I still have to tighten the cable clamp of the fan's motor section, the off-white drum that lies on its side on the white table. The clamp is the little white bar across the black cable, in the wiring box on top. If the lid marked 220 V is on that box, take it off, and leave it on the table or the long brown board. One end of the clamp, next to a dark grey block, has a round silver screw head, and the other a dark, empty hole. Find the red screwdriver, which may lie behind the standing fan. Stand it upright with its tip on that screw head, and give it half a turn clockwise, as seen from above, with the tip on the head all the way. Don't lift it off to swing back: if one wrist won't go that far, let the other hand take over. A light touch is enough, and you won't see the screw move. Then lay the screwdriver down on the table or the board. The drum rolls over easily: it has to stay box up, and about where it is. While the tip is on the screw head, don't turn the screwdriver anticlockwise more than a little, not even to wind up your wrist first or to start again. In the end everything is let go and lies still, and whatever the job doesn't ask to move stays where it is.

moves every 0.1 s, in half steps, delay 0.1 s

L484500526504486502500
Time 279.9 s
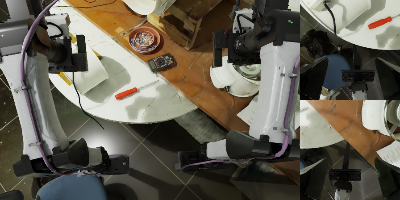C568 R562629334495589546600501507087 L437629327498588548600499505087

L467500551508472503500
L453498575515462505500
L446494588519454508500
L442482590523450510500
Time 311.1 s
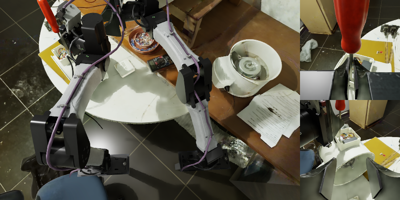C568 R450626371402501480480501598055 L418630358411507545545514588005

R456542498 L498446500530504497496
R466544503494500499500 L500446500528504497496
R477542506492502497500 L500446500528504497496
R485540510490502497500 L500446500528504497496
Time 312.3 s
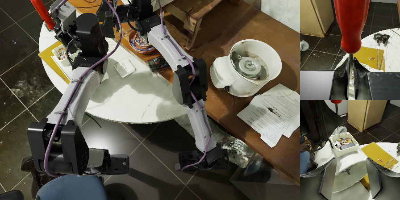C568 R445626370402498480480497598055 L418624358412502547547502588005

R496532500491498495500 L500494502
R496532500491498495500 L500496502
R496532500491498495500
R496530500491498495500
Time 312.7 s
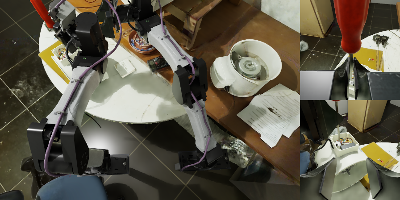C568 R445626370402498480480496598055 L418623358412502547547501588005

R496530500491498495500 L500504502
R496530500491498495500 L500506502
R496530500491498495500 L500506500
R496528500491498495500 L500506500
R498528500491498495500 L500506500
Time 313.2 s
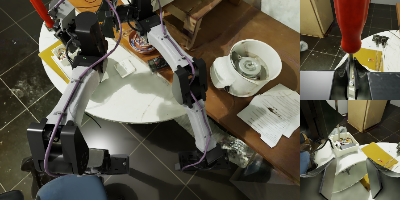C568 R445626370402498480480496598055 L418622358412501547547501588005

R498528500491500495500 L500506500
R498528500491500495500 L500506500
R498522500491500495500 L500506500
R500522500491500495500 L500506502
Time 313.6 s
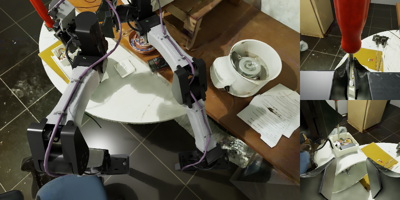C568 R445626370402498480480496598055 L418622358412502547547501588005

R500522500491500495500 L500506502
R498522500491500495500 L500504502
R500522500491500495500 L500504502
R494520503491506495500 L500504502
R491520507491514495500
R485518510491522495500
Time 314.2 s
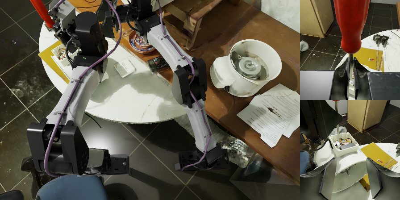C568 R445626371402498481481496598055 L418623358412502547547502588005

R483516512491526495500
R500500500500500500500
R500500500500500500500
R511436527525512512500
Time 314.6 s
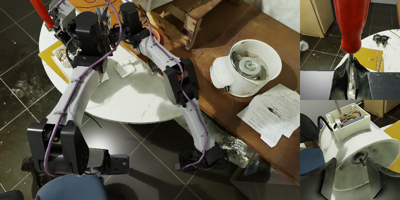C568 R439652364405506471473526593056 L418623358412502547547502588005

R509428533529516513500
R510420545534520515500
R509416551538524514500
R509412553538524516500
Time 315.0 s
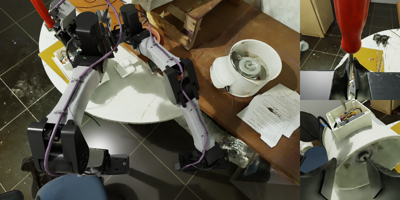C568 R440654362406506467470531590056 L418623358412502547547502588005

R507408556540526516500
R508404558544526518500
R508402560544526520500
R506398560546526520500
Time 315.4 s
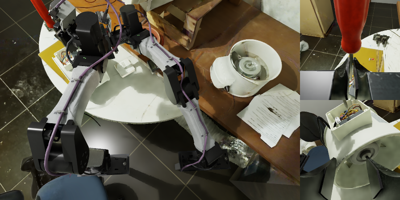C568 R441654361406506465470534589056 L418623358412502547547502588005

R506396562548528519500
R506394562548528521500
R506390562548528521500
R506392562548528521500
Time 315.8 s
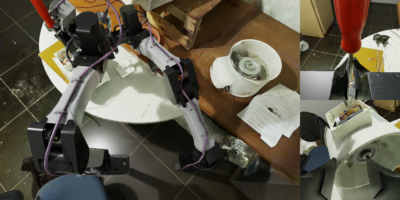C568 R441654361406507465470535588056 L418623358412502547547502588005

R506390562548528521500
R506388562548528521500
R506388562548528521500
R506386562548528521500
R504384562548528521500
R504382564550528521500
R504380564550528521500
R504378564552528523500
R502374566555526525500
R502372566555526525500
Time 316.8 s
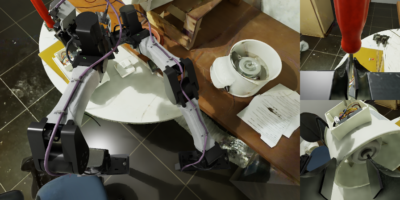C568 R441655361406507465471538588056 L418623358412502547547502588005

R502372566555526525500
R504372564557526525500
R504372562557526527500
R504372564559526526500
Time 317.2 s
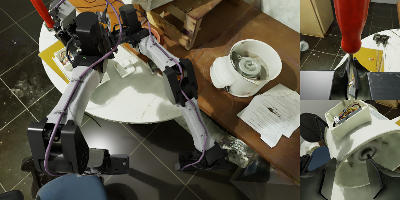C568 R441655361407508465471540587056 L418623358412502547547502588005

R504372564559526526500
R504372564559526526500
R504372564559526526500
R504372564559526526500
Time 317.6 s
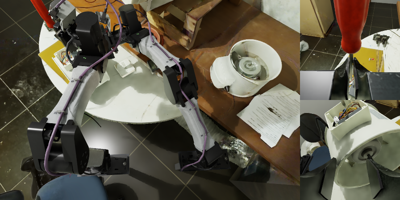C568 R441655361407508465471540587056 L418623358412502547547502588005

R504370564559526528500
R504370564561526528500 L500474500
R504372564561526528500 L500446500
R504372564559526526500 L496436500502512500496
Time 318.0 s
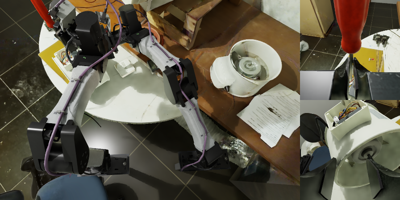C568 R441655361407508465471540587056 L418620359412502547547501588005

R504372564559526526500 L494442501502526502496
R504372564559526528500 L492462499498540502496
R504370564561526528500 L496456498500548504496
R504372564561526528500 L500456498504558504496
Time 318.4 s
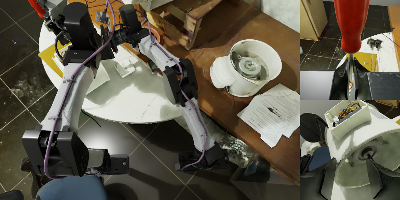C568 R441655361407508465471540587056 L415612360418501558558499582005

R504372564559526526500 L504466502504564504496
R504372564559526526500 L509480507503570506496
R504372564559526526500 L515486513501574506496
R504370564561526528500 L524484516503576506496
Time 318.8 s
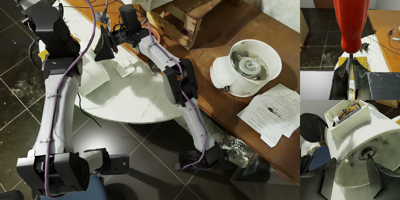C568 R441655361407508465471540587056 L410606360436497577577496564005

R504372564561526528500 L530480515504578504496
R504370564561526528500 L533476513506580503496
R504372564561526528500 L537468508510580503496
R504372564559526526500 L539458508512582503496
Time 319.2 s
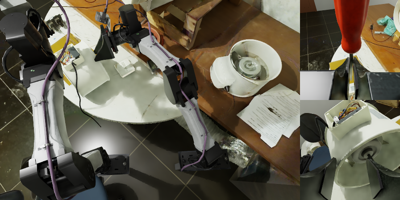C568 R441655361407508465471540587056 L407606361462497593593497538005

R504372564559526526500 L543448510516582502496
R504372564561526528500 L541442512518582504496
R504370564561526528500 L539442510518582504496
R504370564561526528500 L539438506519580506496
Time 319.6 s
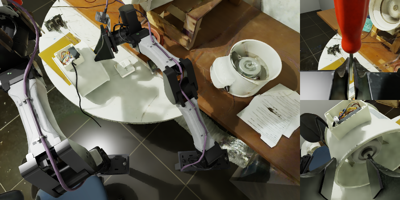C568 R441655361407508465471540587056 L406604363495495600600493505005

R504372564559526528500 L536436502521578508496
R504372564559526526500 L536438496519578508496
R504372564559526526500 L533442493519576510496
R504372564559526526500 L533454489515556509496
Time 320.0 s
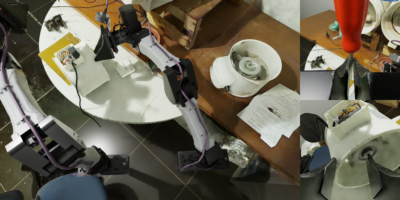C568 R441655361407508465471540587056 L405597366529487595595494470005

R504370564561526528500 L535468485509536507496
R504370564561526528500 L535474485507520505496
R504370564561526528500 L523474488507512505496
R504372564561526528500 L513480493504506504496
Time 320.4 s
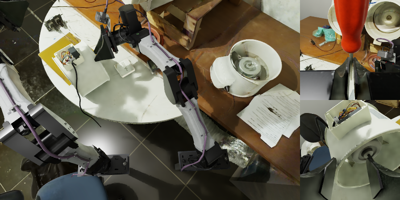C568 R441655361407508465471540587056 L408595364543485589590496456005

R504372564561526528500 L510484495
R504372564559526528500 L504488498
R504372564559526526500 L502494500
R504372564559526526500 L502496500
